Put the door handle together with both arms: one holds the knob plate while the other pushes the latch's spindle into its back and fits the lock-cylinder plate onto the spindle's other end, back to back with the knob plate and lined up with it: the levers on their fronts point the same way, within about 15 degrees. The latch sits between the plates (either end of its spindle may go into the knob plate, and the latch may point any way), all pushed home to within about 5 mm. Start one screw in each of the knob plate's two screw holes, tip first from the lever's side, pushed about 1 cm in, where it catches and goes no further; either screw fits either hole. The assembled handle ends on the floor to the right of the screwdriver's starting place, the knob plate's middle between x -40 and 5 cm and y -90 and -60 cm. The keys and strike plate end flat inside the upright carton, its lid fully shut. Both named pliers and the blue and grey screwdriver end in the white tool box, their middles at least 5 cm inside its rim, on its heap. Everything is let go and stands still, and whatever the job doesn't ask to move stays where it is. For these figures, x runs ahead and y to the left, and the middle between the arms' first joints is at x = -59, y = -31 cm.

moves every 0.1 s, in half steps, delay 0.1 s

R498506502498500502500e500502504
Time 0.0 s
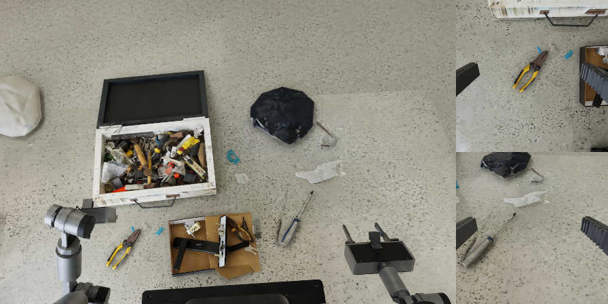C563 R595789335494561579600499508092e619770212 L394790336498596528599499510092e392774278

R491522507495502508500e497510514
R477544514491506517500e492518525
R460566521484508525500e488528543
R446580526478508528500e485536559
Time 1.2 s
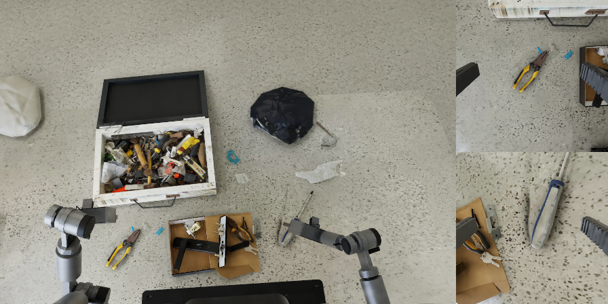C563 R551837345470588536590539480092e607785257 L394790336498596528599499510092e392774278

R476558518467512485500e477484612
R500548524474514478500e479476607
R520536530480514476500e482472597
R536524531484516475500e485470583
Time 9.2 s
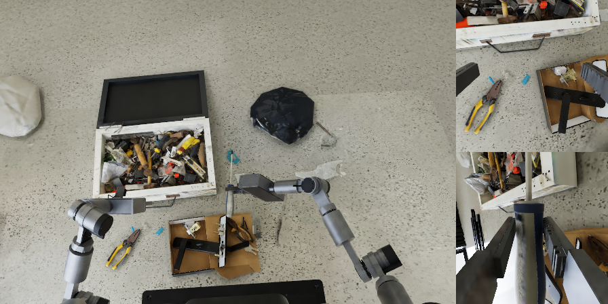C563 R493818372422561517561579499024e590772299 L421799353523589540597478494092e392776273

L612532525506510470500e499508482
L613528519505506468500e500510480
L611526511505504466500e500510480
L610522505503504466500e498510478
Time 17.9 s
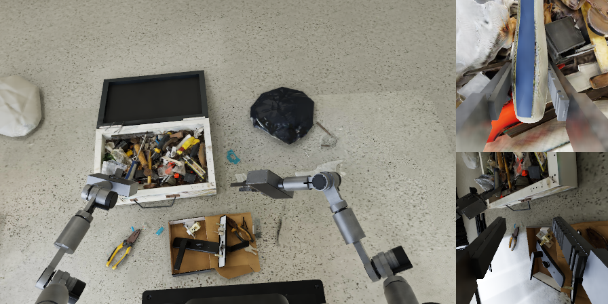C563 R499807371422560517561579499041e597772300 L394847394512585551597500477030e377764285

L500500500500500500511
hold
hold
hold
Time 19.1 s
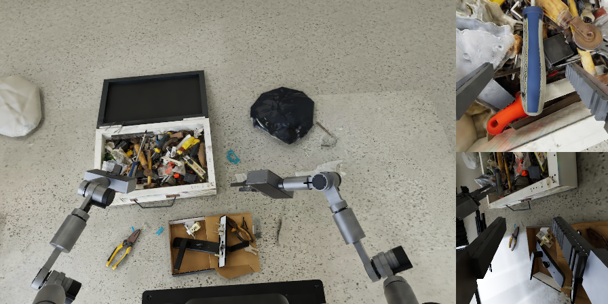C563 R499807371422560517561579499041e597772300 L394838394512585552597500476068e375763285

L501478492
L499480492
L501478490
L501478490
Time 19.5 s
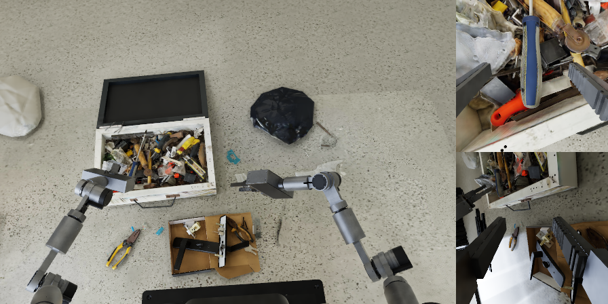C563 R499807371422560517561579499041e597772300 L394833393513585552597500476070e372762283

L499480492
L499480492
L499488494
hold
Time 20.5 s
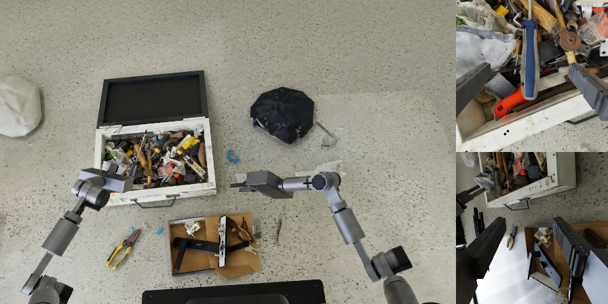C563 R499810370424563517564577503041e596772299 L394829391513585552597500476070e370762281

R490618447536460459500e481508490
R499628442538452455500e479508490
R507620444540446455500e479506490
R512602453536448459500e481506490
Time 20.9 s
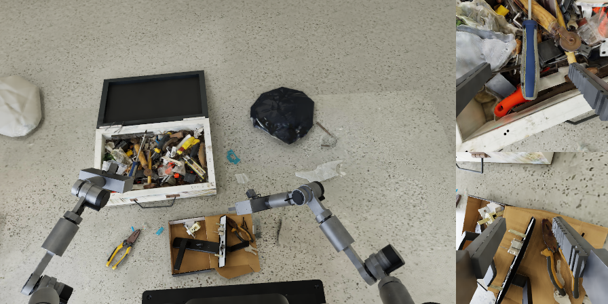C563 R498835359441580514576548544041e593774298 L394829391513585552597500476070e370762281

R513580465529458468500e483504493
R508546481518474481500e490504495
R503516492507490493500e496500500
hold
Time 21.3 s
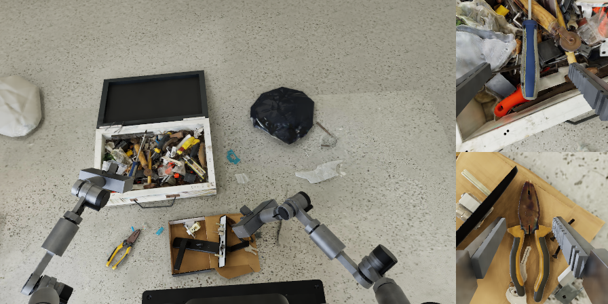C563 R501850353454588515568523570041e590775296 L394829391513585552597500476070e370762281

hold
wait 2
R492508501500502502500
R486516503
R486518503
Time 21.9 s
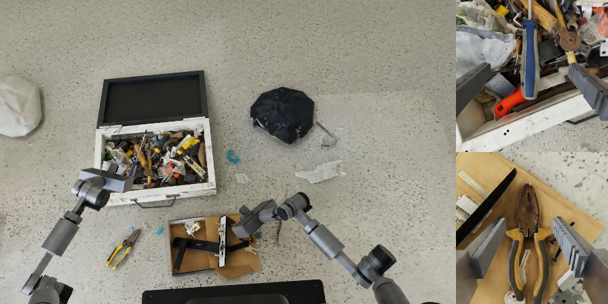C563 R500851353454588516568523570041e589775296 L394829391513585552597500476070e370762281

R486520503
R486520505
R486520505
R490514503
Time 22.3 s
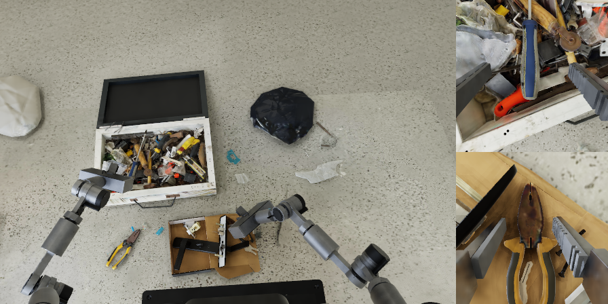C563 R497855354454588516568523570041e585774296 L394829391513585552597500476070e370762281

R494510501
R498506502500500502460
R498502500500500502460
R500500500500500500469
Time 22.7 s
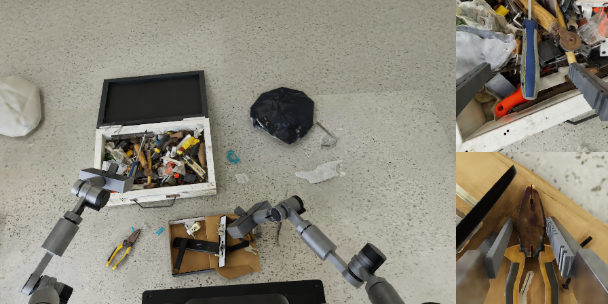C563 R495857354454587516568524570028e583774296 L394829391513585552597500476070e370762281

R500500500500500500475
R500500500500500500475
R500500500500500500475
R506492504
R509484509
R511482511
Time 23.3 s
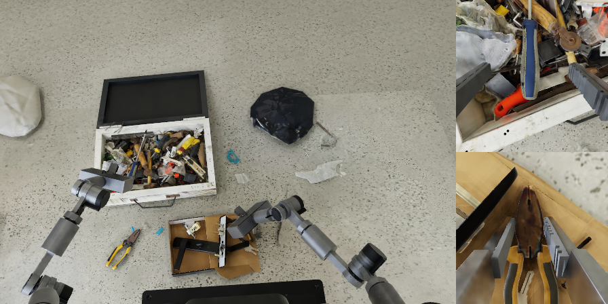C563 R496856355453587515567524570026e584774297 L394829391513585552597500476070e370762281

R509482511
R509482511
R507482511
R507482513
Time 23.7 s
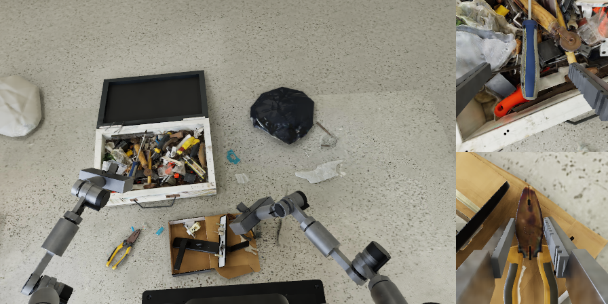C563 R498852357453587516567524570026e586773298 L394829391513585552597500476070e370762281

R507480513
R509480513
R509482513
R507482513
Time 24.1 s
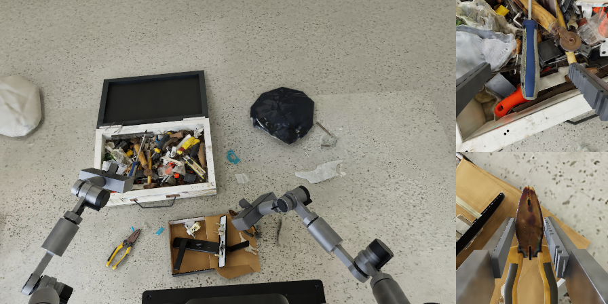C563 R499848360453587516567524570026e587772300 L394829391513585552597500476070e370762281

R507480511
R503488506
hold
hold
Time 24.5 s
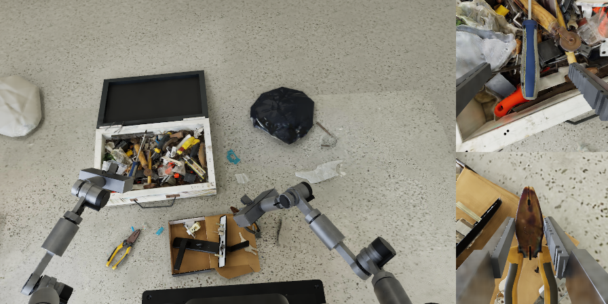C563 R501845361453587516567523570026e588771301 L394829391513585552597500476070e370762281

hold
R494494498496504504490e500500498
R475482488489512517490e503506492
R455462480477522534490e507512483
R444438479468532546490e510516475
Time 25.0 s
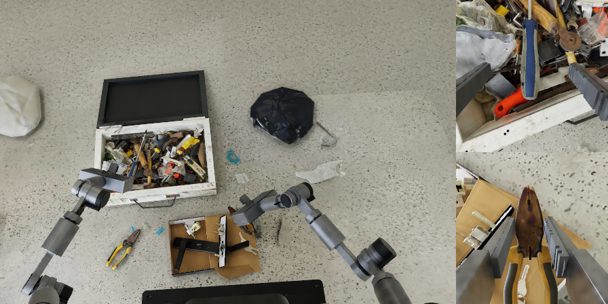C563 R497842359446583513569535563026e589772300 L394829391513585552597500476070e370762281

R443416489461540555490e513520469
R455396504455544562490e515522463
R476382522450548566490e517522459
R501378542452548566490e517522459
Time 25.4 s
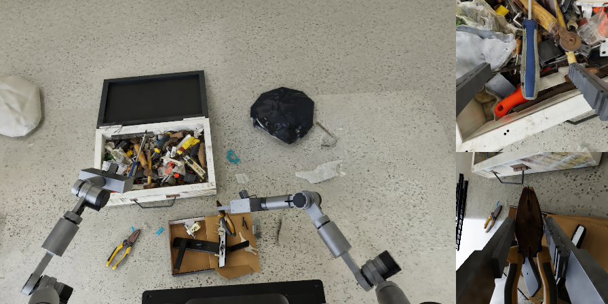C563 R486822359419557512558578524026e591776293 L394829391513585552597500476070e370762281

R526384554455546564490e517518459
R545396560459542559490e517516463
R554418555466534549490e513512469
R550442544475524536490e510508479
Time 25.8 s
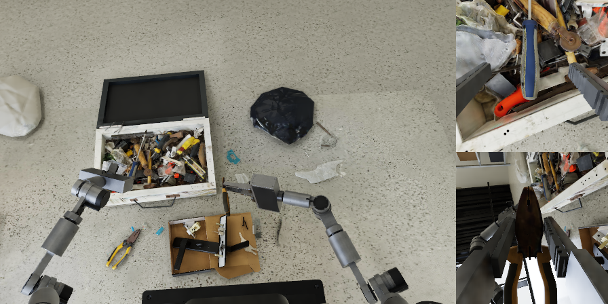C563 R492797371407522529517597482026e595780285 L394829391513585552597500476070e370762281

R534468527486514521490e505504488
R513488509495506508490e502502494
hold
hold
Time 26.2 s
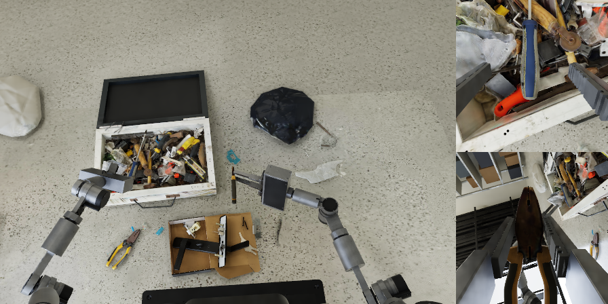C563 R497791376407512536502596472026e596781283 L394829391513585552597500476070e370762281

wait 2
L524502498501500492500e504504496
L585506489502496474500e513518487
L659506473500492452500e524534474
L721496450496490429500e535544463
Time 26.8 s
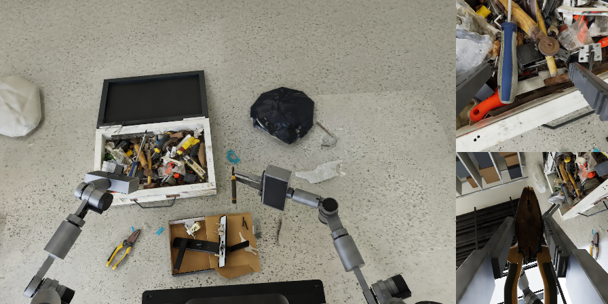C563 R497791376408512536501596472026e596781283 L406829389523582553597487479070e372765279

L757470431491486411500e543552447
L760436411482482400500e547556438
L741402406474480398500e552552432
L702378406468480399500e552546430
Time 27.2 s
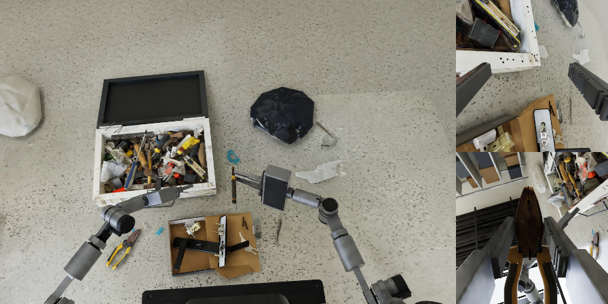C563 R497791376408512536501596472026e596781283 L460818374565555552567426495070e381775268

L655364417464480403500e548538430
L608374435465484417500e541528437
L566400453473488438500e532520452
L532440475485494463500e518510471
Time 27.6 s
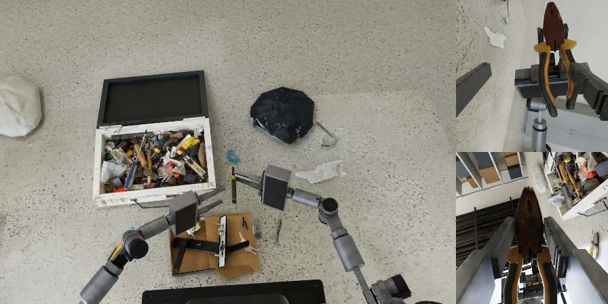C563 R497791376408512536501596472026e596781283 L491791358583517554506403522070e390783255

L511480491495498488500e507504491
hold
hold
hold
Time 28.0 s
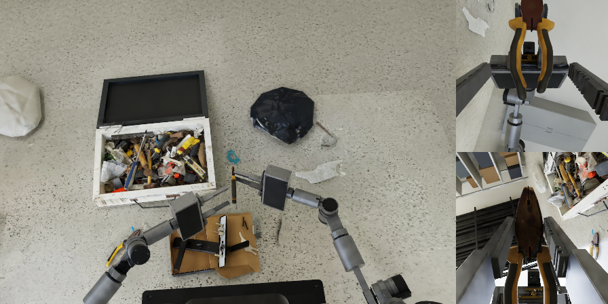C563 R497791376408512536501596472026e596781283 L493786356583510555494404527070e393784252

hold
L510498505
L519498510
L521498512
L521500514
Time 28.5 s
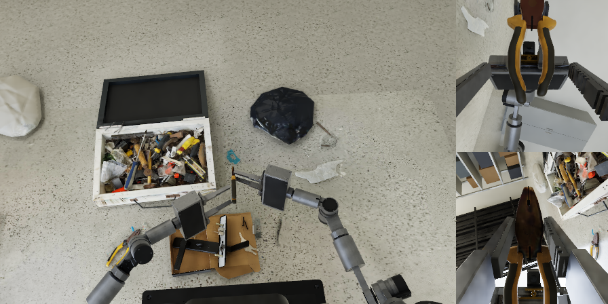C563 R497791376408512536501596472026e596781283 L496786357583510555494404527070e395784253

L511500507
L507498507
L511502509
L509500507
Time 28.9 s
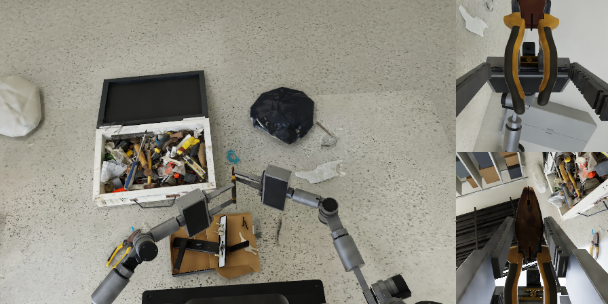C563 R497791376408512536501596472026e596781283 L499786359583511554494404527070e397784255

L506498502
L504500502500500500460
L502502500500500500460
L500500500500500500460
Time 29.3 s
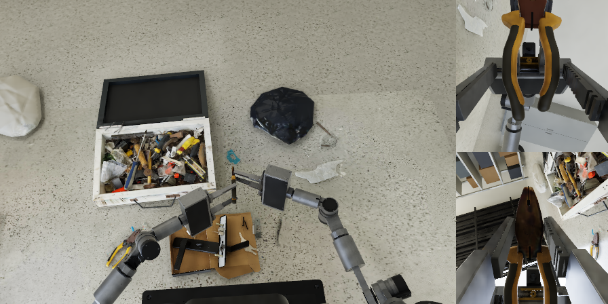C563 R497791376408512536501596472026e596781283 L500786359583511554494404527053e399784256

L500500500500500500460
L500500500500500500460
L500500502500500500460
L502500500
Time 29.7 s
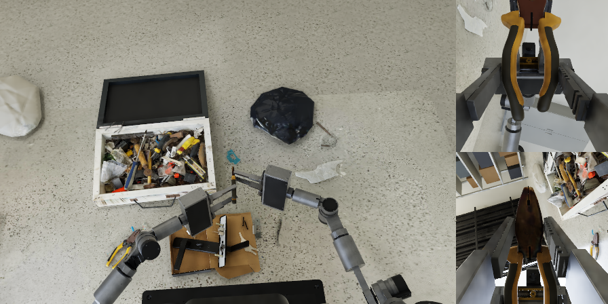C563 R497791376408512536501596472026e596781283 L500786359583510554494404527047e399784256

hold
R500500500500500500515 L500500500
R500500500500498500515 L498498502
R500498500500498500511
hold
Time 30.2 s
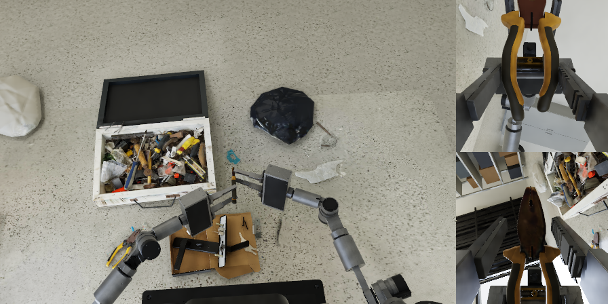C563 R498791376407512536501596471039e597781283 L500787359583511554494404528047e399784256

hold
R502500502
R508494499 L498494500
R514488495 L500488500
R517488493 L502488500
R517488493 L500488500
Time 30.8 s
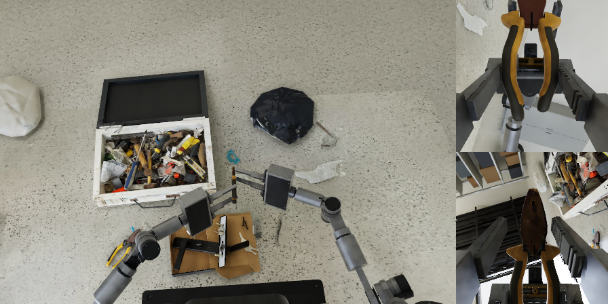C563 R499789375407512536501596472039e598781283 L500785359583511554494404528047e399784256

R514488495 L500488500
R514488495 L500490500
R516486495500500500486 L500490500
R516486495500500500486 L500488500
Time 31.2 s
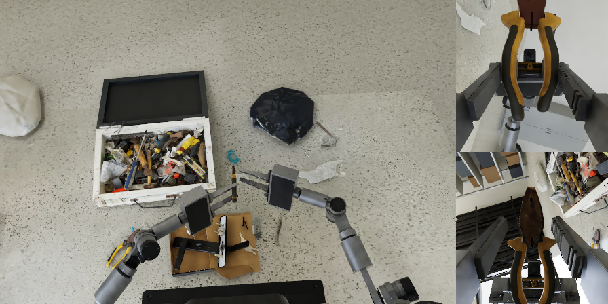C563 R503786374407512536501596472036e601781281 L500783359583511554494404528047e400784256

R510494497500500500494 L500492500
hold
hold
hold
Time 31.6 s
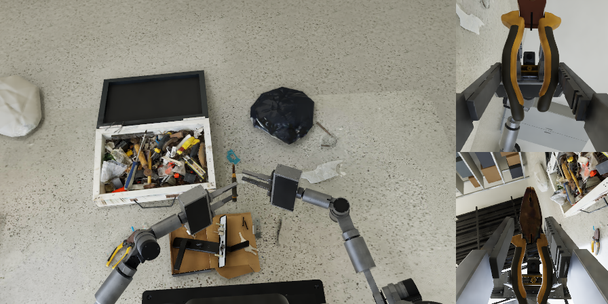C563 R504785373407512536501596472027e603781281 L500782359583511554494404528047e401784256

hold
L502510504502502504490e498498506
L503536512505504516490e498496520
L502568526509504533490e501492534
L495596542512506547490e502486550
L479618554515510559490e503478564
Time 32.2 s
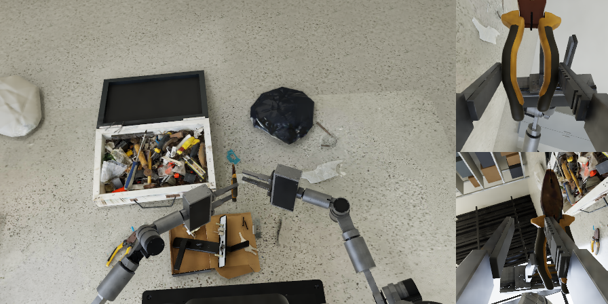C563 R504785373407512536501596472027e603781281 L500793363582523553513404523047e401783262

L458626565518512568490e504472573
L432624575518512574490e504466575
L405616582518512578490e503460579
L380598588515512580490e504454577
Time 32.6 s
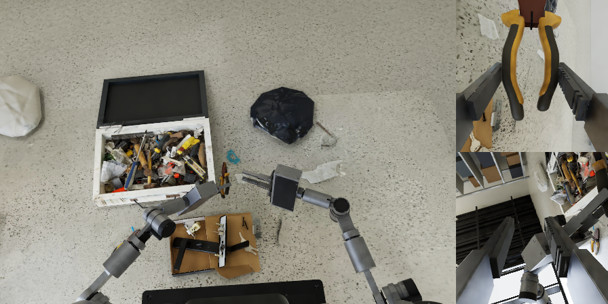C563 R504785373407512536501596472027e603781281 L488821377565557551562422509047e402777277

L364572589516510578490e506452573
L356544586514508573490e505452565
L361520577511506565490e505452557
L378502564507504555490e504458545
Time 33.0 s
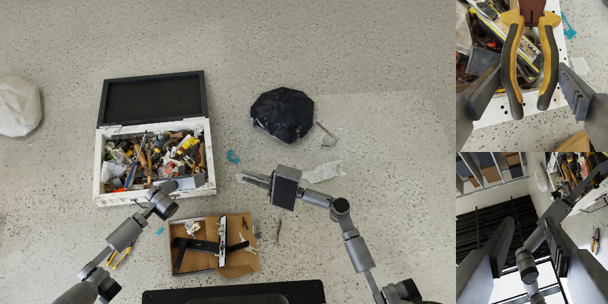C563 R504785373407512536501596472027e603781281 L458836395529579554595468497047e403767291

L406494548505504541490e505468533
L444492527504502522490e502482518
L479496510501500508490e500494506
L496500502
